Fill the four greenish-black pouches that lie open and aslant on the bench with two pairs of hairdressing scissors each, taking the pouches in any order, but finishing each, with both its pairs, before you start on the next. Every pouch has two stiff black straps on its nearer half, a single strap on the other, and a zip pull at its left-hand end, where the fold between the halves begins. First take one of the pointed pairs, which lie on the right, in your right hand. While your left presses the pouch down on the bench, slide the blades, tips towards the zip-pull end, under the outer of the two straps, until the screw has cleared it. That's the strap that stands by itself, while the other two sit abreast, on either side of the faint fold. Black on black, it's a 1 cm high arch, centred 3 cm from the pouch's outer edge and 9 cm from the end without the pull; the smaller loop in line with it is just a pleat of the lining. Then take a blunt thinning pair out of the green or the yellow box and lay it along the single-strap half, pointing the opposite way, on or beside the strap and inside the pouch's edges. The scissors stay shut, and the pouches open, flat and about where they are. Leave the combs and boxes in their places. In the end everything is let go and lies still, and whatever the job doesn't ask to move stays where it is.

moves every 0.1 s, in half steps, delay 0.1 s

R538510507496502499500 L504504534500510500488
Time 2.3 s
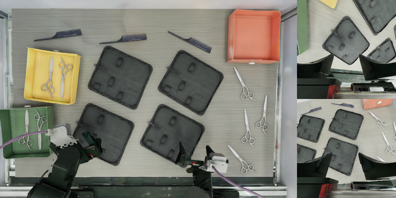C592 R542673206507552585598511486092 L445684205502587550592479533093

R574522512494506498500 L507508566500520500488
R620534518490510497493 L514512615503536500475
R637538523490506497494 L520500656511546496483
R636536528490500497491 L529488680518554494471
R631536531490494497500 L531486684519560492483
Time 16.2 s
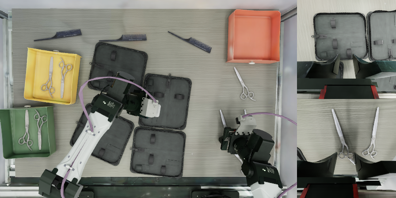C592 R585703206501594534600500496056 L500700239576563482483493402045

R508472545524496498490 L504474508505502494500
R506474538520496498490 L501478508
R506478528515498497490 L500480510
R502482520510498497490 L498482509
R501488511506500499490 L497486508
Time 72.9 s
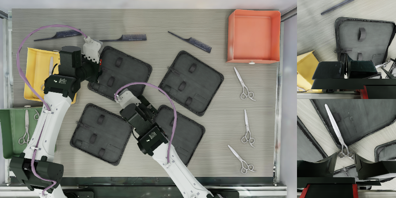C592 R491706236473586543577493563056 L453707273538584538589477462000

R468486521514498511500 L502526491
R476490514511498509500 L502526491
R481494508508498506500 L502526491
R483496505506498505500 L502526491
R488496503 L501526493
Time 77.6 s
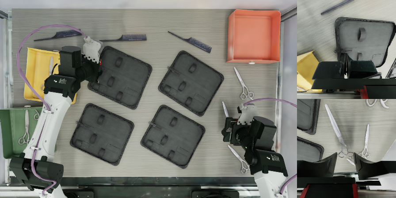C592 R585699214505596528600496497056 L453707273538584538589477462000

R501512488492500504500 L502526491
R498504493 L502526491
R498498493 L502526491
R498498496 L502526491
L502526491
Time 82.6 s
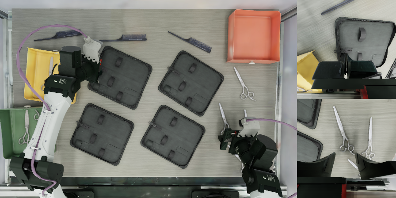C592 R584701208500587550600502497068 L453707273538584539589477462000

R503466528555494498500 L500526490
R504474531544494496500 L502526491
R504484531531496496500 L502526491
R505486529520496498500 L502526491
R506484525512498497500 L502526491
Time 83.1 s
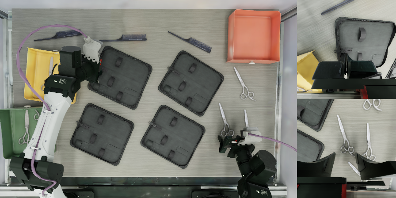C592 R584700209499575566600503499068 L453707273538584539589477462000

R506486518510498497500 L502526491
R506490512507498498500 L502526491
R506490512507498498500 L500526490
R504490511507498498500 L502526491
R503492510 L501526493
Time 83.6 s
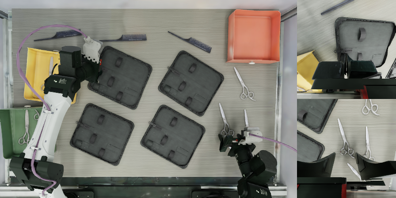C592 R585699210498573568600502500068 L453707273538584539589477462000

R502494507 L502526491
R502496504 L502526491
L500526490
L502526491
L502526491
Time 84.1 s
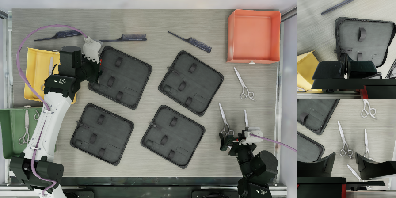C592 R585698211498572570600502501068 L453707273538584539589477462000

L502526491
R500514500 L502526491
R502530501500502500500 L502526491
R500538500 L499526492
R500538497 L502526491
R502526501 L502526491
R503520505 L502526491
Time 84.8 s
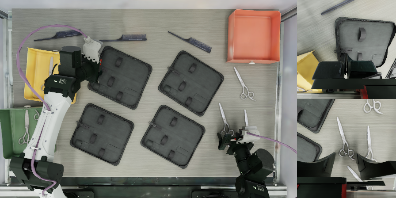C592 R585704211498572569600502501068 L453707273538584539589477462000

R502516504 L500526490
R502512501 L500526490
R500504500 L502526491
L502526491
R500504497 L502526491
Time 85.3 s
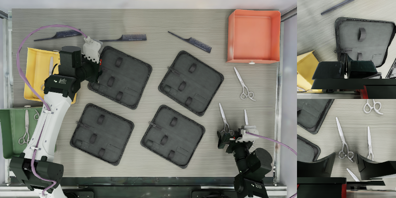C592 R585705212498571570600501501068 L453707273538584539589477462000

R499506494 L500526490
R499506494 L500526490
R501506496 L502526491
R501502498 L502526491
L502526491
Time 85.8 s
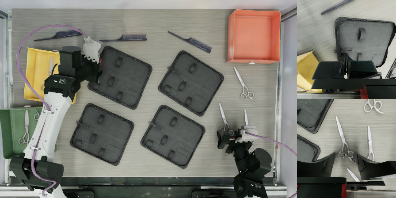C592 R585706211498571570600502501068 L453707273538584539589477462000

L502526491
R501502498497502500460 L500526490
R500502500497502500460 L502526491
R500502500497502500460 L502526491
R498502499497502500460 L502526491
R501500498499502502460 L499526492
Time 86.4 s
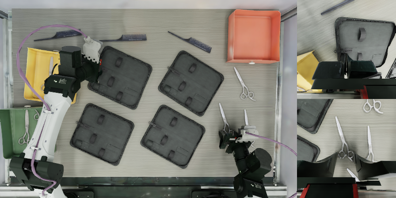C592 R585706212499571570600501500056 L453707273538584539589477462000

R501500498499502502460 L502526491
L502526491
L500526490
L500526490
L502526491
L502526491
L502526491
L500526490
L500526490
R498488499 L502526491
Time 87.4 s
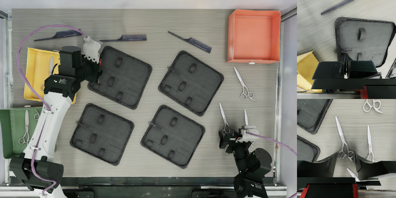C592 R585706211499572570600502499056 L453707273538584539589477462000

R498474499 L502526491
R498452499 L502526491
R502432501 L500526490
R500398510507498498490 L500526490
R498378516508496496490 L502526491
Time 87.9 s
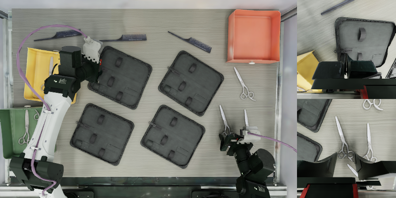C592 R585700210499574567600503498056 L453707273538584539589477462000

R460386519507486495490 L502526491
R428408517504478495490 L502526491
R386450515501468496490 L499526492
R374476518499466494490 L502526491
R373484525502466494490 L502526491
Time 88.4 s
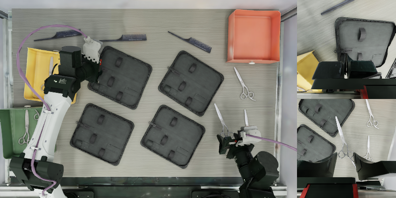C592 R570686213489575566599501515056 L453707273538584539589477462000

R376480538508468493490 L500526490
R377476546511470496490 L502526491
R374472551515470497490 L500526490
R370470556517470498490 L502526491
R366466560521468499490 L502526491
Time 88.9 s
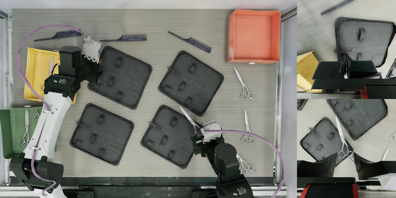C592 R545688215477579556592499539056 L453707273538584539589477462000

R362464562522468502490 L502526491
R359464563522466502490 L500526490
R356464560520466503490 L502526491
R353464558520464503490 L502526491
R370474556520468503490 L502526491
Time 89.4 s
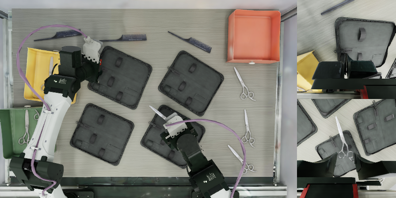C592 R520688221467580550581497559056 L453707273538584539589477462000

R385484552519472502490 L500526490
R418504550516480502490 L502526491
R439518549514488501490 L502526491
R458518544512492501490 L500526490
R466510540512494501490 L500526490
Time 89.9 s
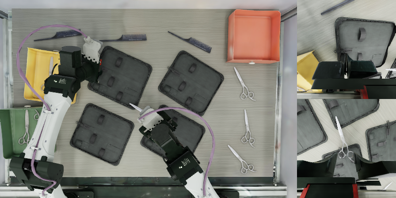C592 R507695226465582545575496566056 L453707273538584539589477462000

R470500535513494503490 L502526491
R473494532514494501490 L502526491
R475488529516494502490 L502526491
R475480526515494504490 L500526490
R475474526516494505490 L500526490
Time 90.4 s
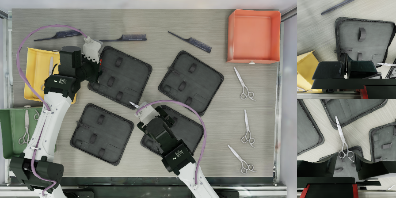C592 R506699227467584543575496566056 L453707273538584539589477462000

R476474527516494505490 L502526491
R476474524516494505490 L502526491
R477476523516494505490 L502526491
R478476521513494505490 L500526490
R484480518512496504490 L500526490
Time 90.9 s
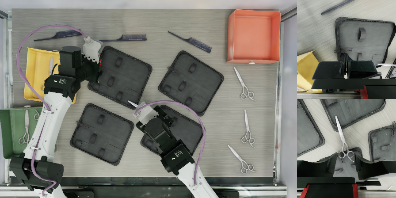C592 R504698228465582545574494567056 L453707273538584539589477462000

R492486514508498503490 L502526491
R498494506 L500526490
L500526490
L502526491
R502500497 L502526491
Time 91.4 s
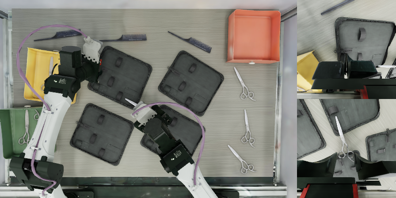C592 R503696230463580548573492568056 L453707273538584539589477462000

R502500497 L500526490
R502500497 L500526490
R502500497 L500526490
R502500497 L500526490
R502500497 L500526490
R502500497 L500526490
R502500497 L500526490
R502500497 L502526491
R502500497 L502526491
R502500497 L500526490
R502500497 L500526490
L499526492
L502526491
L502526491
R500504500492500494505 L500526490
